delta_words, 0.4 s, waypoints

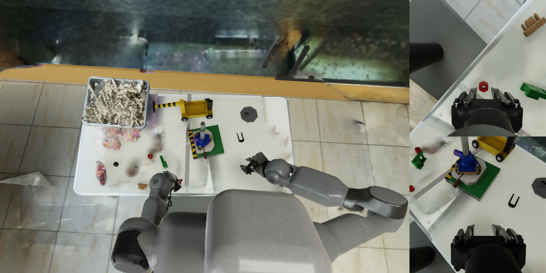R 216 1257 276, -29 91 30, 71 -1 71, 44. L -128 1347 187, 12 99 12, -67 -1 75, 36. Camera 1388, 1 95 31, 100 -1 0

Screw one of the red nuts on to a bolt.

R right 0 open 2 L right 5 down 21 away 3 tipright 1 open 1
